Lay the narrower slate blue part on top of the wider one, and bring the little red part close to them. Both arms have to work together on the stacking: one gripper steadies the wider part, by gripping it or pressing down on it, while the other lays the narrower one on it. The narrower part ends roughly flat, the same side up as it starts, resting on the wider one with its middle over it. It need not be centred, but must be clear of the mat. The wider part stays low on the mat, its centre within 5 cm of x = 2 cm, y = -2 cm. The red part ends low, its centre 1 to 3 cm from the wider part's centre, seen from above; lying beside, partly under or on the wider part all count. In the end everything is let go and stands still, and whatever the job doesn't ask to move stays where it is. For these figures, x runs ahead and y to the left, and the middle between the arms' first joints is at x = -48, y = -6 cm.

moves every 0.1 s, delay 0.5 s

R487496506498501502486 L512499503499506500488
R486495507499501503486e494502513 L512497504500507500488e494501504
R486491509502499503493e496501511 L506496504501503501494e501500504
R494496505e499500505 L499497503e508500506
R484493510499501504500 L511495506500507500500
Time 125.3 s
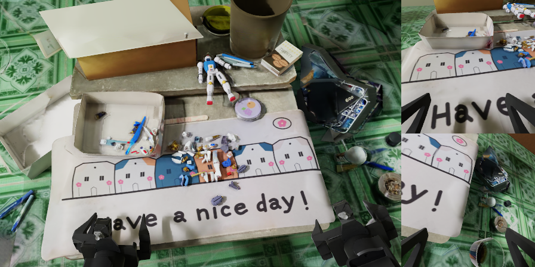C562 R579686301500562578588462530099e608677193 L463689299501540591600501499099e479684181

R478491513499502505500 L517493508501509499500
R478490513501500505486e490502518 L510494508502505500488e496501507
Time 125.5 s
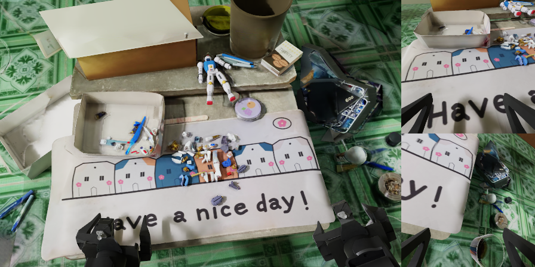C562 R579686300502564577588463529088e607677193 L465690299504542591600501496090e479684181

R489496506501499502486e499499509 L504499505500502500488e503500506
R484499508498500503493 L512499506499507501493
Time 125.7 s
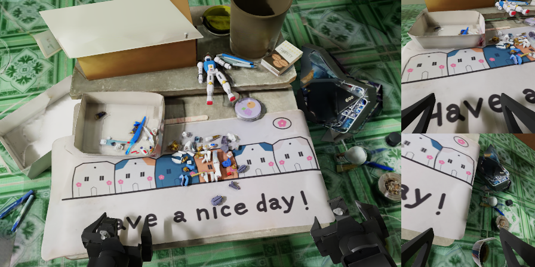C562 R577685301501564577588463529084e607677195 L466690299505542590600502493086e479684181

R489499509498501502500e490502513 L510497506500506500500e504500510
R476495516499501504500 L516496508500509500500
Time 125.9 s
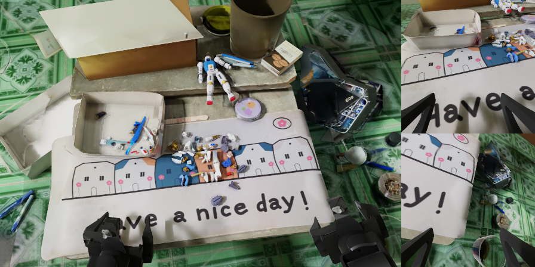C562 R574684303501565576590466528085e604678197 L469689300511542590599501487086e480684182

R472495515499501505500 L517497508499509499500
R477496512500500504487e481503515 L512497507500506499488e502500511
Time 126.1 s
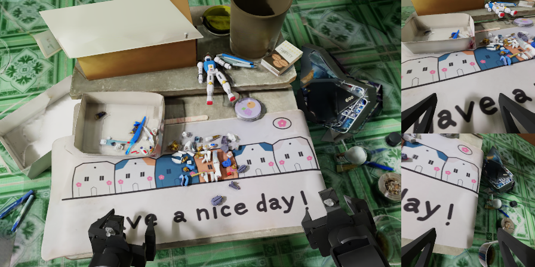C562 R571683304499565576590467528074e603678199 L470689300513542590599501485078e480684183

R477497513499501504487 L516497507500509500488
R472499516497503505493 L523497508499512500494
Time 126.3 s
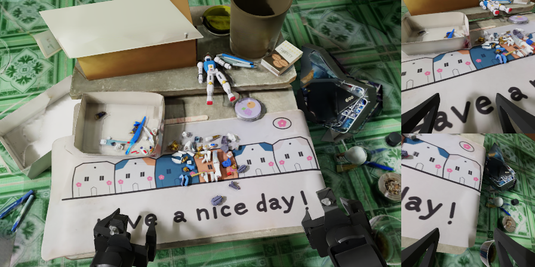C562 R569684305500567575591469528070e601678201 L473688301518543589598503479074e480684184

R463496518498501506500 L523496510500512500500
R461495519498501506486 L524496510500513501488
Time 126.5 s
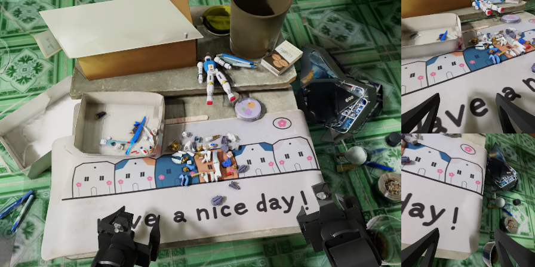C562 R567684306500567574592471527070e599679203 L475688301522544587597502475074e480684186

R466499518496502506486 L524498509499515502488
R466499517497501506493 L521498509499513501493e471500518
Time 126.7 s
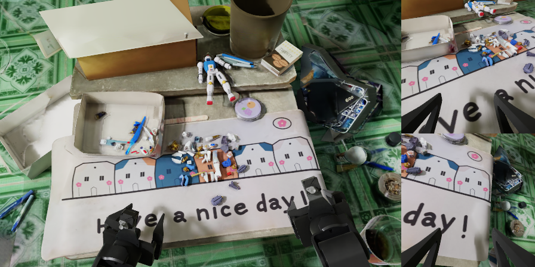C562 R563683308499568574592473527060e595679206 L478688302526544586595502470065e480684187

R464498518498501506487 L522497510499513501488e467499520
R464500518497502505487 L524502507498516504488
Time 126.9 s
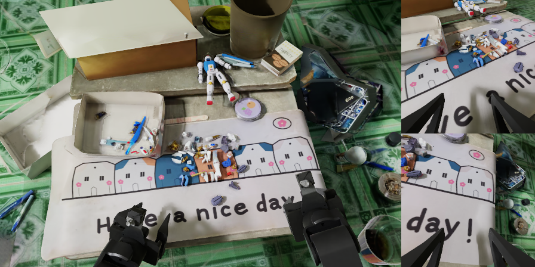C562 R558684310498569572594476525056e591680209 L483688302533545583593501462062e479684190

R465500517497501505493e482491525 L523499508499513501494
R463499517497501506493e485490526 L524498509499514501493
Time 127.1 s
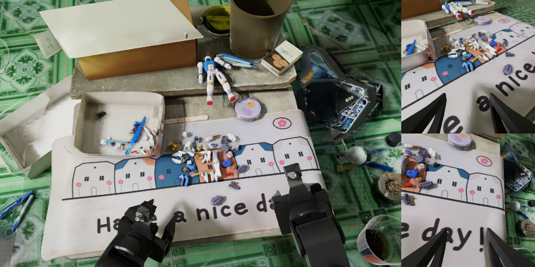C562 R552684313497571570595480524046e585680213 L488687303541545579589501454053e478684192

R465502517497501505492 L525500507498515501493e477494528
R469502515497501504495 L519501509499512502500e476493526
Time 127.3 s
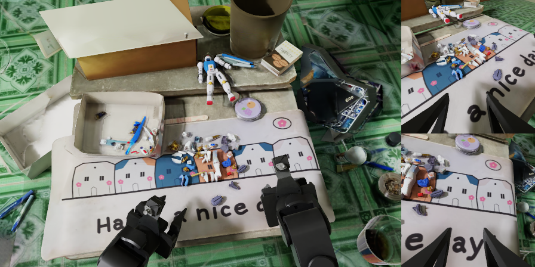C562 R546684316495572569596484523039e580679217 L493686305548545575584500446046e473684196

R468503511497499505500 L517506507499513504500
R476503511498500504500e495490519 L518507506498512502500
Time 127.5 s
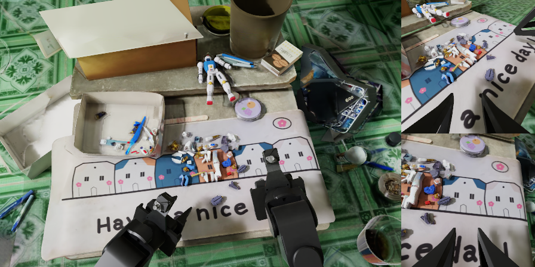C562 R540684319495574568597488521027e575679220 L498686306554547569579500438037e469684199

R481504510498501503500e501490519 L517505507498511501500
R484501509500499500500 L511504505499508501500
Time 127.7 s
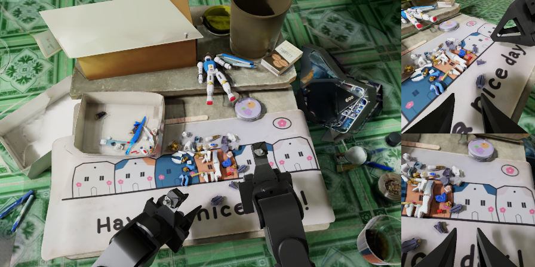C562 R535685321494575566598492519022e573677224 L504685307562547563572499431032e467683204

R496505507 L503508504499504502500
R497508504 L499510502e486497505
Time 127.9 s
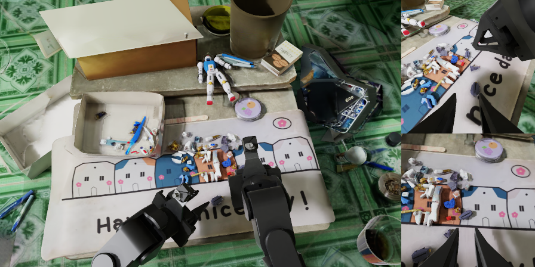C562 R530686324492576564598495519020e569676227 L508685308566548558566500425030e464682208

R498507503e510495508 L497511502e485497503
R498507502e513495509 L495512501
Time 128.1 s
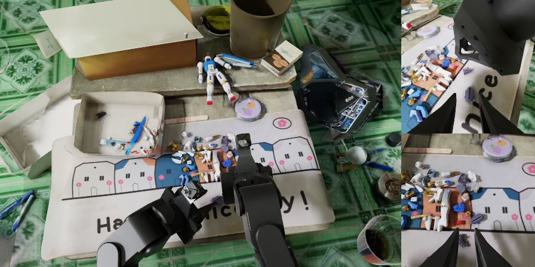C562 R523687325489577563598499518020e567674230 L513686309571549550558499419030e463681213

R503503504501499497500 L497508501
R505503505 L498508501
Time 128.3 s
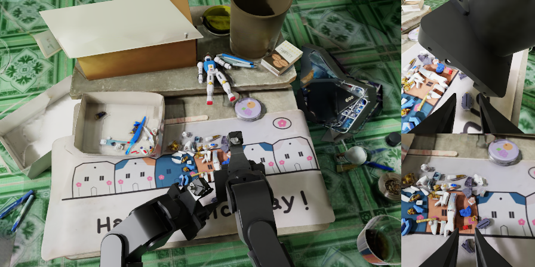C562 R523688326490577563598499517020e567673232 L515687309573549548556499417030e462680215

R501503505 L497509501
R501502504e509495508 L496509500
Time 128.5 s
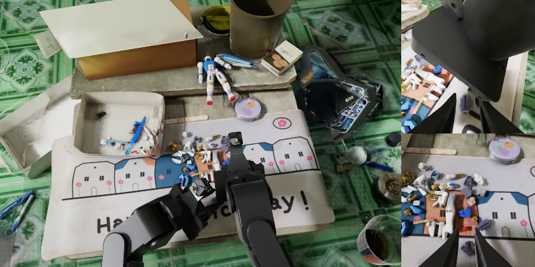C562 R522690326488577562599502516020e568673232 L515689309573549547555499416030e460680215

R501500503e509495508 L496507500
R503497506 L496504501
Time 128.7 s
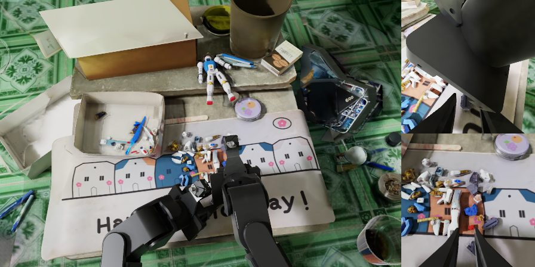C562 R522691326489577563599500517020e570673233 L515690309573549547555499416030e459679216

R503496506 L496504501
R503497505 L496504500
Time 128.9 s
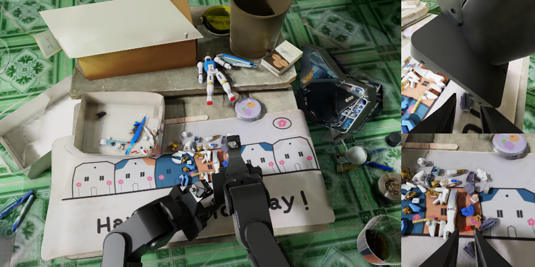C562 R522692326489577563599499517020e570673233 L515690309573549548555499416030e459679216

R502497504 L496504500
R502498502 L497503501
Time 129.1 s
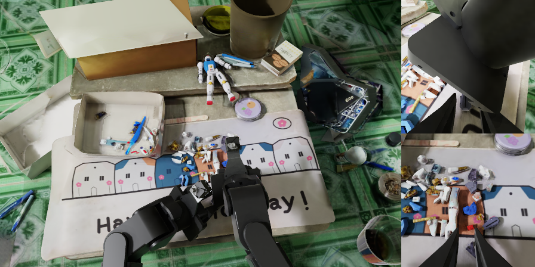C562 R521693325489578562599500517020e571672234 L515691309573549547555499416030e459679216

R502500501
hold
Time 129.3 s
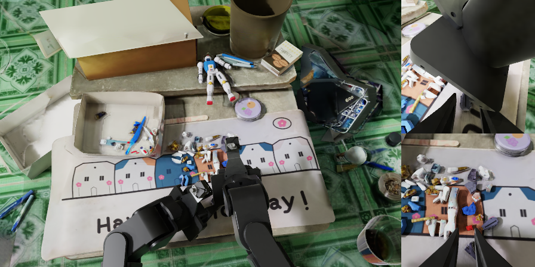C562 R522693326489577562598500518020e572672234 L515691309573549547555499416030e459679216

hold
L499498501
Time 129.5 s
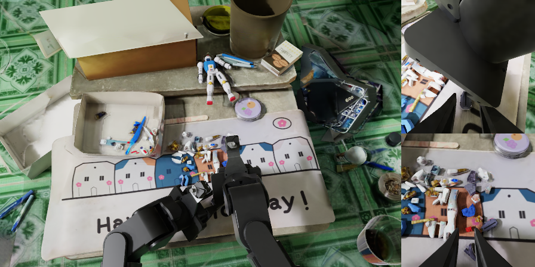C562 R522692326489577563598499518020e572672235 L514692309573550547555499416030e459679216

hold
L500498501
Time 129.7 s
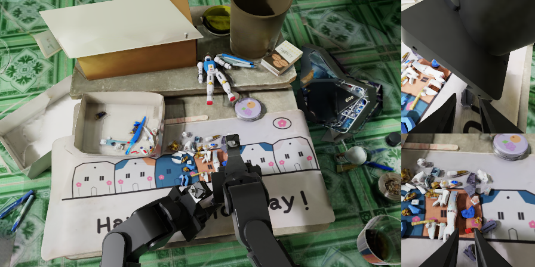C562 R522692327489577563598499517020e572671235 L514693309573550547555499416030e458679216

hold
hold
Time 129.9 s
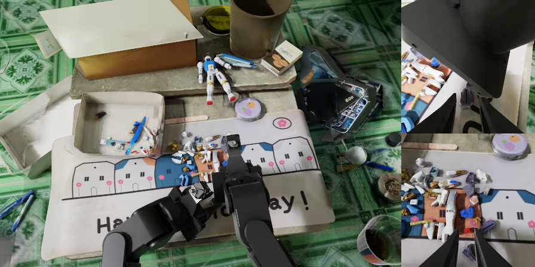C562 R522692327490577563598499517020e572671235 L514693309573551547555499416030e458679216

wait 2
R500505500 L500503500
R499509500 L500506500
R499511498 L499510499
R499511497 L500511498
R498512496e506499502 L500511498
R498513495e507498502 L500511498
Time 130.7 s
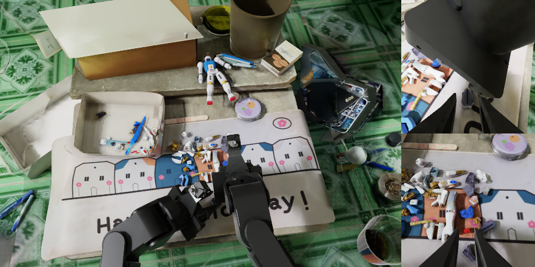C562 R522692327489577563598499517020e572671235 L514692310573550547555500416030e458679216

R501509497 L499509498
R499504499 L499508498
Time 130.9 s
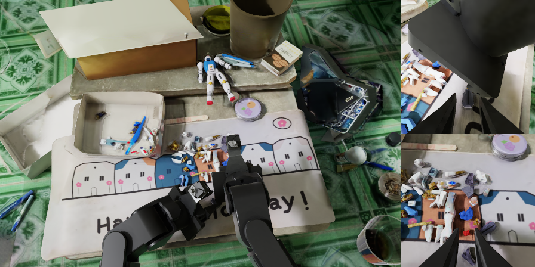C562 R522693327490576564599499517020e572671235 L514693310573550548555500416030e458679216

R497503499 L499508498
R496503498 L499507497
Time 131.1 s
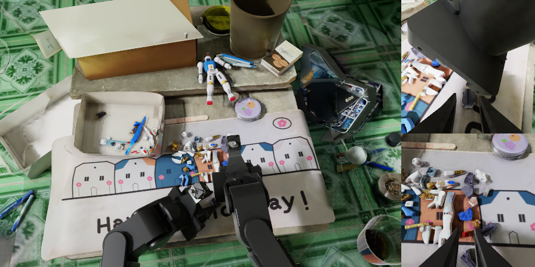C562 R522695327489576564599500517020e572671235 L514694310573550548555500416030e458679216

R497502498e502498502 L499506497
R496502498e502498502 L500505498
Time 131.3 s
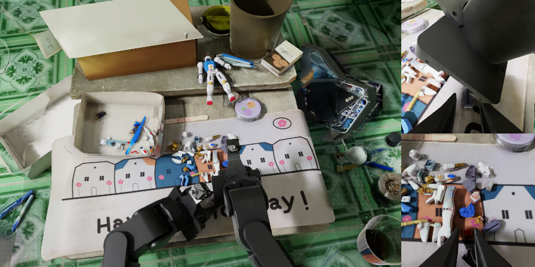C562 R523697327490577563599500517020e574671235 L514695310573550547554500416030e457679216

R498502498 L500505498
R498502498 L500505497
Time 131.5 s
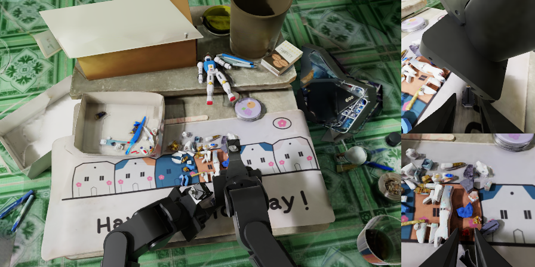C562 R523698327490577563599499517020e574671235 L514695310573550547554500416030e457679216

R499502498 L500504498
R499502498 L500502499
